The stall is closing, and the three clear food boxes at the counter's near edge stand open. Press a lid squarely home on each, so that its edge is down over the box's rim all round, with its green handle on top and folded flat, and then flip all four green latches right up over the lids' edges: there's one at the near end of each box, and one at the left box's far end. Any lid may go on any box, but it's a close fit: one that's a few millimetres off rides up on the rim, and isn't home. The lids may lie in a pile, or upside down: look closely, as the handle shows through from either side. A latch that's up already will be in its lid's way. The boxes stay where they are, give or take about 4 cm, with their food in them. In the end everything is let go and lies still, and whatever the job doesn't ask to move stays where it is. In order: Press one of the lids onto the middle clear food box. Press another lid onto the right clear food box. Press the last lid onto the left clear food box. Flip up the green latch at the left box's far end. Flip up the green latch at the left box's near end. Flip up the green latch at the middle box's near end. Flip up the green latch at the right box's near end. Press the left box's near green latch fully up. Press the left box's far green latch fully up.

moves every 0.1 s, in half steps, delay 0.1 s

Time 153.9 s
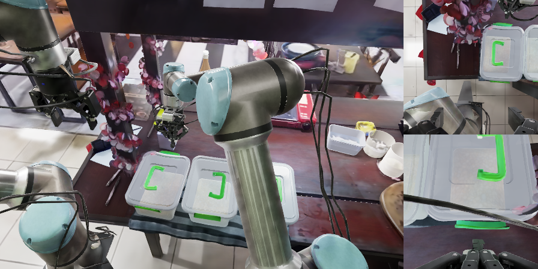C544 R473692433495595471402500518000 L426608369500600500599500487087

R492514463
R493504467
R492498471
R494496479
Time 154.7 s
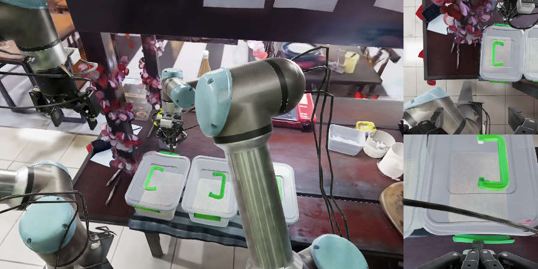C544 R472694428495595470402501518000 L426608369500600500599500487087

R499500496
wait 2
R502482514
R504464530
R524430545500500500540
R545402559501500502540
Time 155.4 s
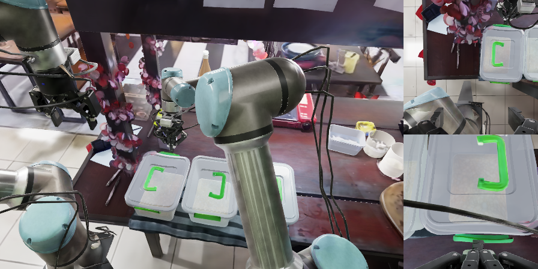C544 R472692428495595469402501518000 L426608369500600500599500487087

R586404566500500500540
R618414570500500500540
R627434566500500500540
R624450560502500499540
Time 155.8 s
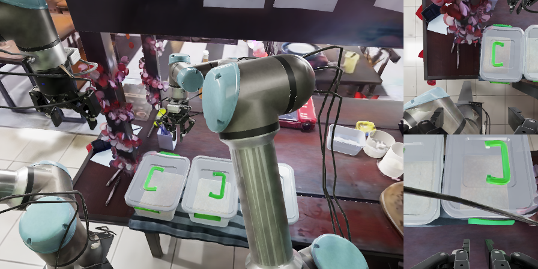C544 R480682435495595469402500518032 L426608369500600500599500487087

R592468544502500499540
R560480530502500499540
R534488518500500500540
R519494509500500500532
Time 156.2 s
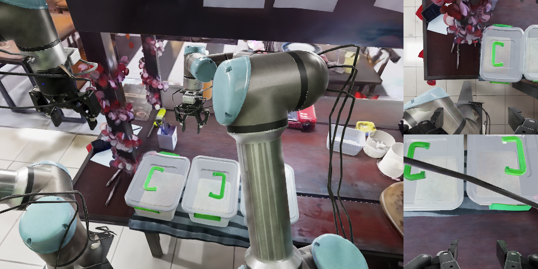C544 R492677440495595469402500518063 L426608369500600500599500487087

R510496508500500500517
R506496507500500500508
R503496505502500499506
R501498504
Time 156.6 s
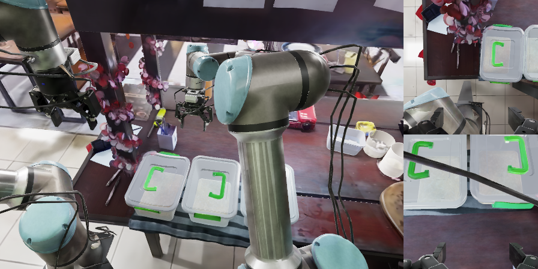C544 R493677441495595469402500518086 L426608369500600500599500487087

hold
hold
hold
hold
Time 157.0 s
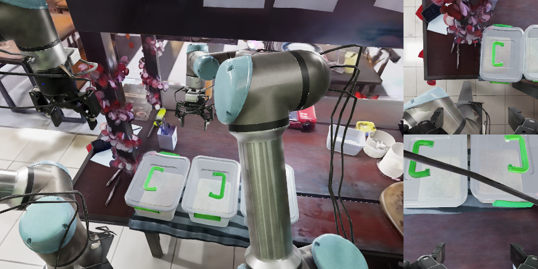C544 R494677442495595470402500518087 L426608369500600500599500487087

hold
R499502496
hold
hold
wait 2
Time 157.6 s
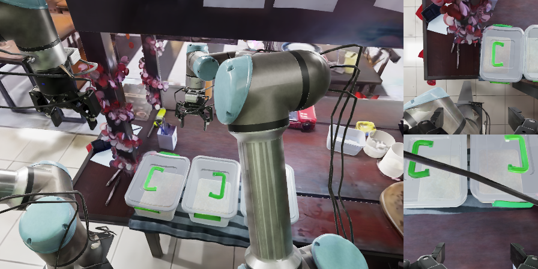C544 R493677442495595470402501518087 L426608369500600500599500487087

hold
hold
hold
hold
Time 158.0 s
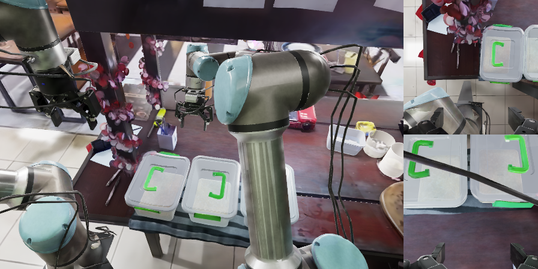C544 R493677442495595470402501518087 L426608369500600500599500487087

hold
hold
hold
hold
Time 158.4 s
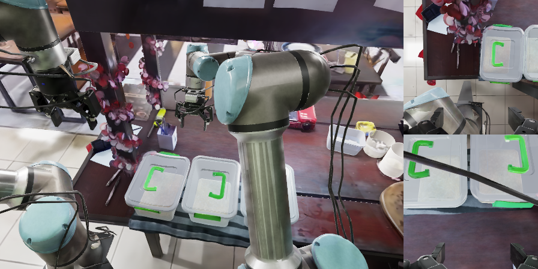C544 R493677441495595470402501518087 L426608369500600500599500487087

hold
hold
hold
hold
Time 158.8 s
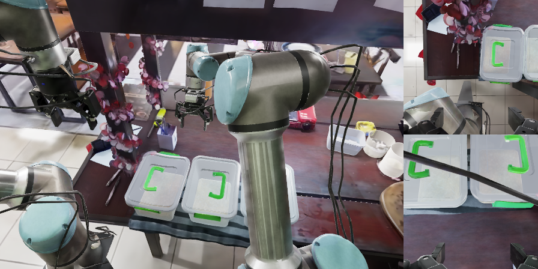C544 R493677441495595470402501518087 L426608369500600500599500487087

done
